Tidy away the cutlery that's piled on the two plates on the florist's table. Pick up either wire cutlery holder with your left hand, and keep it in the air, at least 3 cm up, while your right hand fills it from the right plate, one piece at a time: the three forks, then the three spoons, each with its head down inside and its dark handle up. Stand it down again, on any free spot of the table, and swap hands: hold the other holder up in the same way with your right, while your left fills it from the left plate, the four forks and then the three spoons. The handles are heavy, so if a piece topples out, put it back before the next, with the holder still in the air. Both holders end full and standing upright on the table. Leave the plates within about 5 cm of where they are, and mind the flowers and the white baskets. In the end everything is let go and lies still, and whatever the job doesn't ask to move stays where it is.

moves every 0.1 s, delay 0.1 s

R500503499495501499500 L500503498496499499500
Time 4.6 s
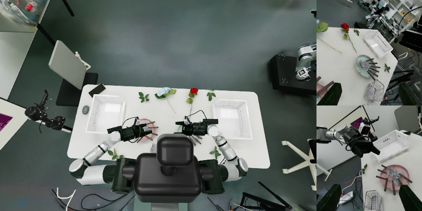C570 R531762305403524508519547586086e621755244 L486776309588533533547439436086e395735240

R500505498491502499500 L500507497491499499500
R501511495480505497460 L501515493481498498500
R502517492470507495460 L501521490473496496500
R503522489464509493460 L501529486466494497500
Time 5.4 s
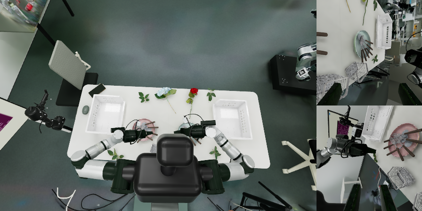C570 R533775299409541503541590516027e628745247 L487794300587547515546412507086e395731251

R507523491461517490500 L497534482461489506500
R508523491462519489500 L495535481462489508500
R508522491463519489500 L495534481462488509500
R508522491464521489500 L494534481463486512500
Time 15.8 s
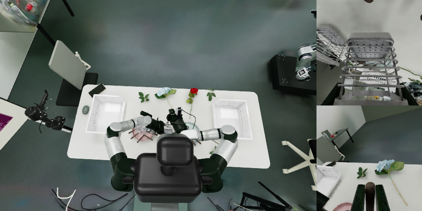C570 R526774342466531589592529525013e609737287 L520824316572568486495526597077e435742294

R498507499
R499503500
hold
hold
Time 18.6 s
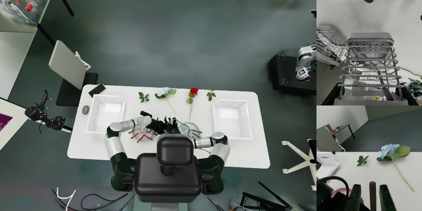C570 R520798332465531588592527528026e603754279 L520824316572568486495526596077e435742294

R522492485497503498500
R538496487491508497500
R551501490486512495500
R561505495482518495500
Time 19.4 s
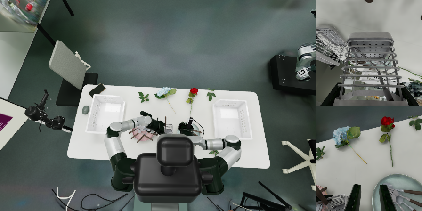C570 R558803324505568573595520476026e617746273 L520824316572568486495526596077e435742294

R550519491481536505500
R543522487482537507500
R539521487485538509500
R534523484487538511500
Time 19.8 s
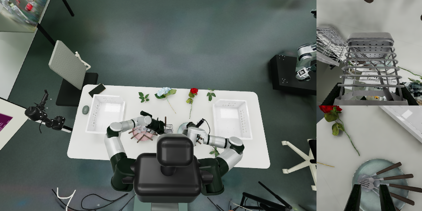C570 R577812318529586541567513427026e619746270 L520824316572568486495526596077e435742294

R531524483489539512500
R527525482491539514500
R524525481493539514500e510500481
R523525479496540514500e510500478
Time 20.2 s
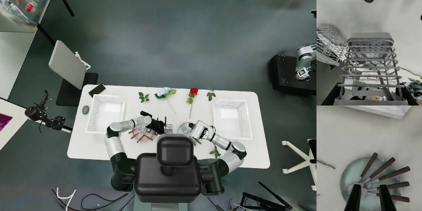C570 R589822311525596511514508401026e621748263 L520824316572568486495526596077e435742294

R522524480498540513500
R519522481498535512500
R516519483499530510500
R511513488500521506500
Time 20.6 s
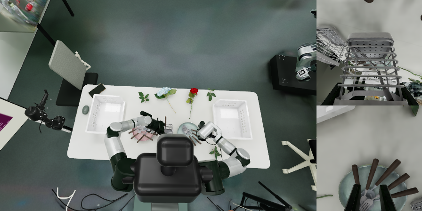C570 R596832304508600499460503408026e624748254 L520824316572568486495526596077e435742294

R507509492500512504500
R502503497500506503500
R501501498
hold
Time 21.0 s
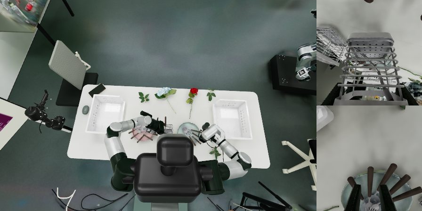C570 R598835301503600499446500416026e625749249 L520824316572568486495526596077e435742294

hold
R497498497500503500500
R493497493500507500500
R482497484500514500500
R474497477500520500500
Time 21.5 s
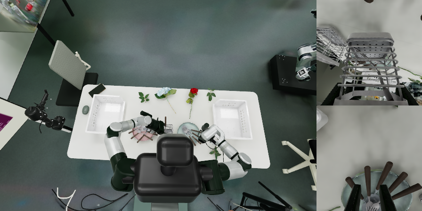C570 R596834299503600498438501422026e625750247 L520824316572568486495526596077e435742294

R470499474500522501500
R471501474500522501500
R478503480499516501500
R485503487499509501500
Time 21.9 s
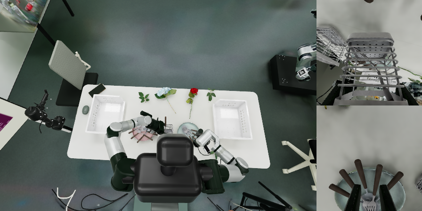C570 R586834289502600498416500445026e622755241 L520824316572568486495526596077e435742294

R494502495500504500500
R497500498
hold
hold
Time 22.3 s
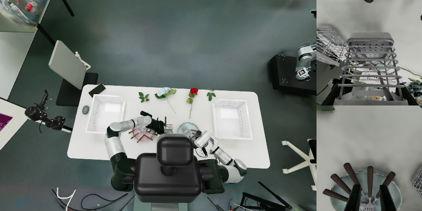C570 R583835287502600497413500450026e620757239 L520824316572568486495526596077e435742294

R500504500
R500508500
R500518500
R500525500
R500526500
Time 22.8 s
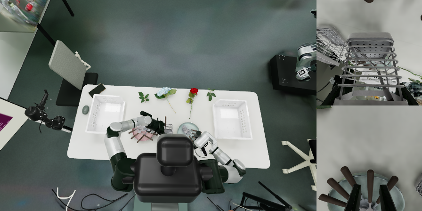C570 R583840286502600497413500450026e619758239 L520824316572568486495526596077e435742294

R500524501
R499515501
R499507501
R499503502501500500474
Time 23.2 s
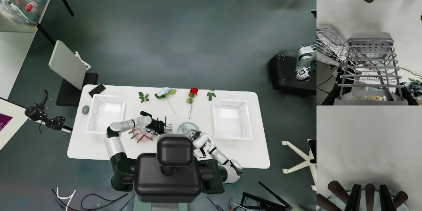C570 R583848286502600497413500450026e616761239 L520824316572568486495526596077e435742294

R500501502501500500474
R500495500500500500487
R502490498500500500487
R505477499501497499487
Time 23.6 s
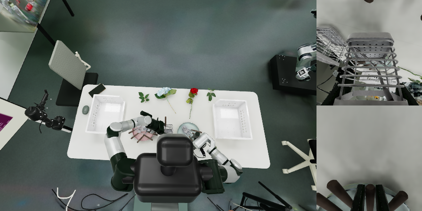C570 R583847286502600497413500450013e616761239 L520824316572568486495526596077e435742294

R507467500502494498490
R508457514505484496490
R510451524507475493490e516481512
R507446540510467490490e513481522
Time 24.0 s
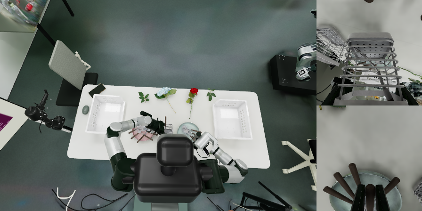C570 R586833288506600502423506437013e622754240 L520824316572568486495526596077e435742294

R503447549513463489490
R498447554515461488490
R494448553515461487490
R486450553516461487490
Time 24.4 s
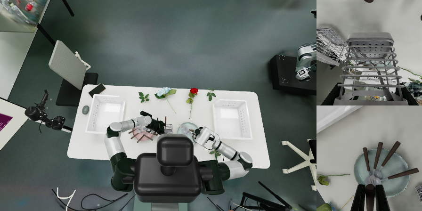C570 R587815305515597522462526411013e626747249 L520824316572568486495526596077e435742294

R481451553517461487490
R473454549517462487490
R469455546518463487490e497490521
R461459540518463487490e495495518
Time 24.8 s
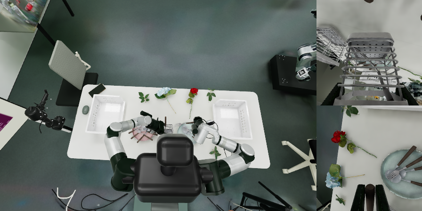C570 R580796325512585551521548415013e627739261 L520824316572568486495526596077e435742294

R457461535519463487490
R449465528519463487490
R448469523519464486490
R443475514519464487490
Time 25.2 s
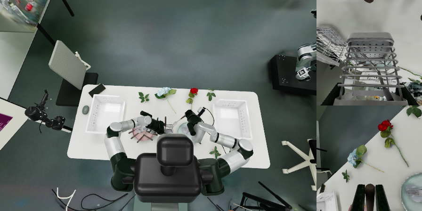C570 R560779341489565575574556462013e625737268 L520824316572568486495526596077e435742294

R442478509520464487490e490505512
R442487500519465487490e489510509
R444493496518467488490
R455503493514474491490
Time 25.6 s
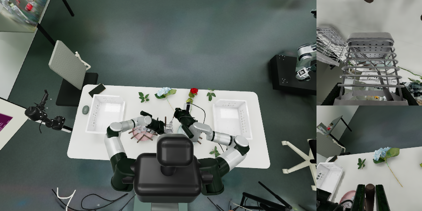C570 R535772344459548578589541521013e621739273 L520824316572568486495526596077e435742294

R466507494511481493490
R481511496506490496490
R492509499503496498490
R498506500
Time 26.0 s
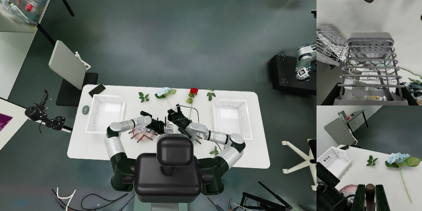C570 R524774342446542573584529546013e618741276 L520824316572568486495526596077e435742294

R499502500
hold
hold
R500504498
R500508497
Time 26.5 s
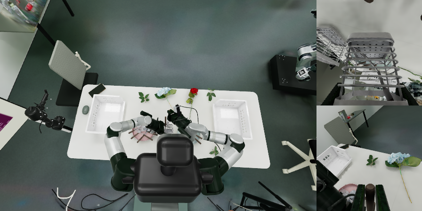C570 R523775341445542572584528547013e617742275 L520824316572568486495526596077e435742294

R500520492
R500528489
R500537485
R500539485
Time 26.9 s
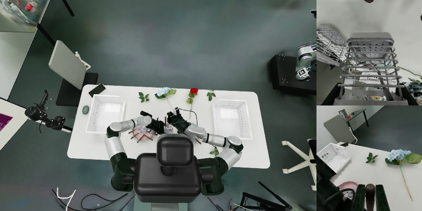C570 R523783338445541573584527547013e617747271 L520824316572568486495526596077e435742294

R500535486
R500528489e494521478
R500517493e495514484
R501509497
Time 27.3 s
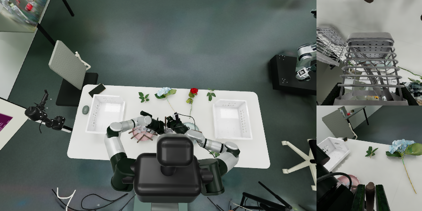C570 R523796334445542572584528547013e615755264 L520824316572568486495526596077e435742294

R500502500500500501514
R500501500500500501514
R500500500500500500511
hold
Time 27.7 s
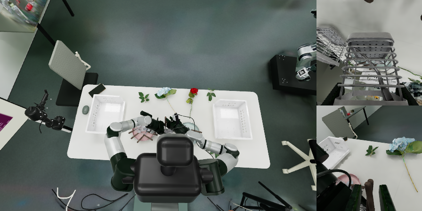C570 R523797333445542572583528547025e614757262 L520824316572568486495526596077e435742294

hold
hold
hold
R503497498
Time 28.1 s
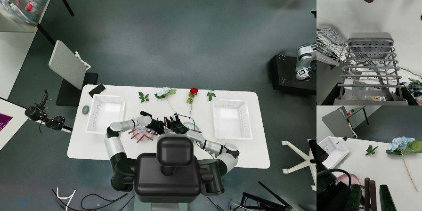C570 R523797333445542572584528547026e614756262 L520824316572568486495526596077e435742294

R506494494
R516493492497504501500
R524493492494508503500
R536499498487516506500
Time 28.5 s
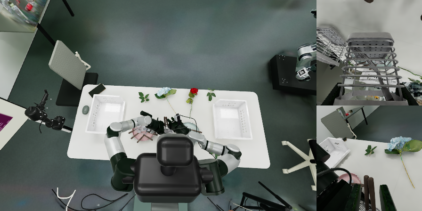C570 R527795331447543573585531543026e617754260 L520824316572568486495526596077e435742294

R546507503481523508500
R552515507478529510500
R554521508476532511500
R554524504476534512500e500506485
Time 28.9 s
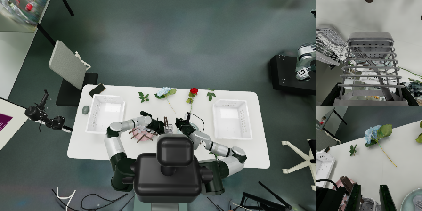C570 R545799332466559574587550500026e621751255 L520824316572568486495526596077e435742294

R555525500477536511500e498509483
R552528491477537512500
R550527488478537512500
R548528482479538511500
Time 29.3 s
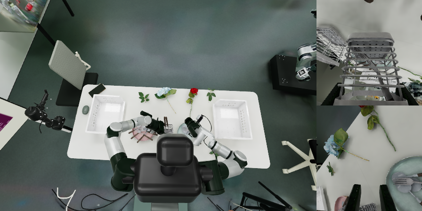C570 R567810330490579561561553441026e621754250 L520824316572568486495526596077e435742294

R545528478480538510500e493512484
R540529472481538510500e490515483
R537529468481539510500
R533529464480539509500
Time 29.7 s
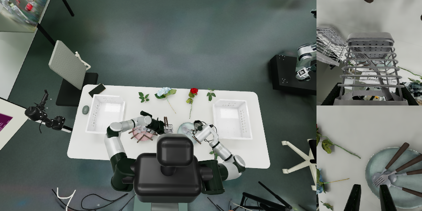C570 R585821320504593536510536407026e619758245 L520824316572568486495526596077e435742294

R530528463480540508500
R522524466483535506500
R518521468485531505500
R511515477489522504500
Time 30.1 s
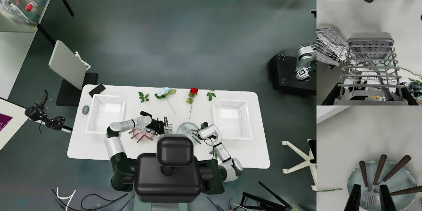C570 R595831306506600508457509410026e615761242 L520824316572568486495526596077e435742294

R507510485493513503500
R503504494497506501500
R502502497
hold
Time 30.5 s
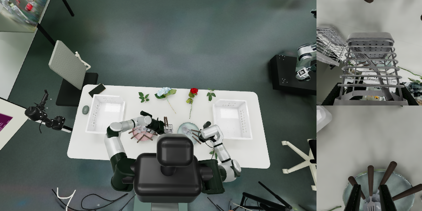C570 R598835301503600498442500418026e614763241 L520824316572568486495526596077e435742294

hold
R501505499
R501509499
R500518499500499500500
R499525500
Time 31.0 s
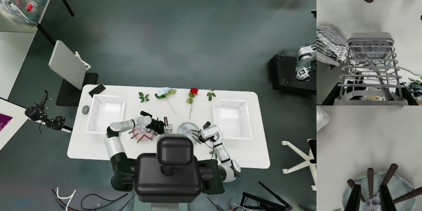C570 R598837301503600498442500419026e613763241 L520824316572568486495526596077e435742294

R499526500
R499524500500499501500
R500516500
R500508500
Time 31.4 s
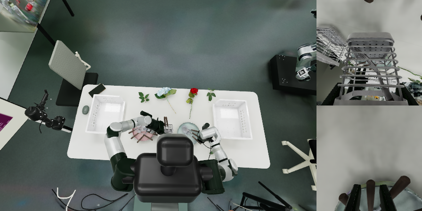C570 R598847301502600498443500418026e610765242 L520824316572568486495526596077e435742294

R500503501500500499474
R500502501500499499474
R501496499500500500487
R502491498500500500487
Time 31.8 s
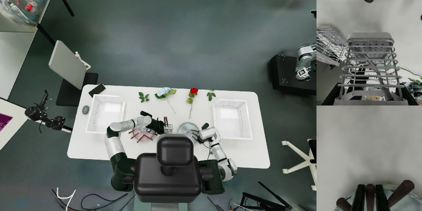C570 R598848301503600498443500418013e610766242 L520824316572568486495526596077e435742294

R504480497500497500487
R505471497501493500490
R503465501502483499490
R500463503502475498490
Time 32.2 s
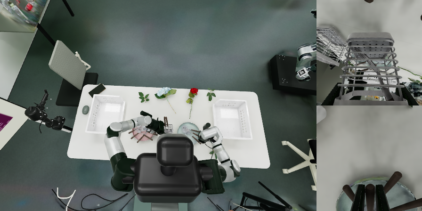C570 R599839300503600499451501413013e614762241 L520824316572568486495526596077e435742294

R493464508503466498490
R489467510503460497490
R485467514504458497490
R484466515505457497490
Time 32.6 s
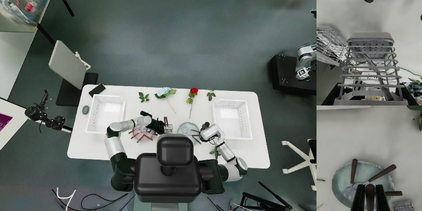C570 R595825303505600505501505400013e621755244 L520824316572568486495526596077e435742294

R482465516506458497490
R480465517506458497490
R477464518507458497490
R475464519509459498490
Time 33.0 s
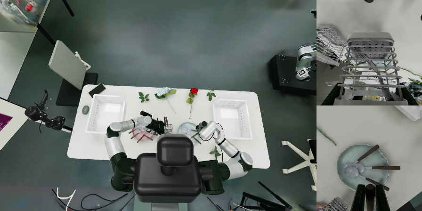C570 R587811309503599515560510420013e626747251 L520824316572568486495526596077e435742294

R470463520511459498490e503487516
R468463521512459498490e501489516
R461463523515461500490
R458462525518463502490
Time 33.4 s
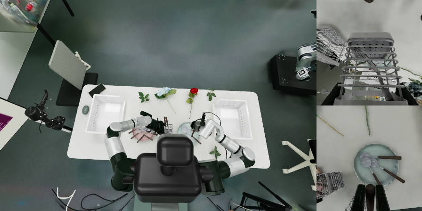C570 R574797318492595529594517472013e627741258 L520824316572568486495526596077e435742294

R451463525520467504490
R448464526521471505490
R442467526523477508490
R440470526525482511490
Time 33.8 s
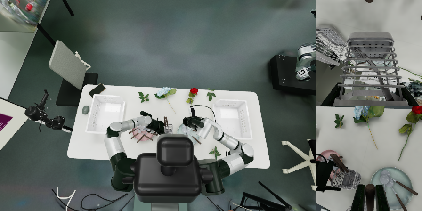C570 R554782329469583547595522523013e625741263 L520824316572568486495526596077e435742294

R439478523524488513490
R441483522523494514490
R452494516517498512490
R464504510512500509490e467538487
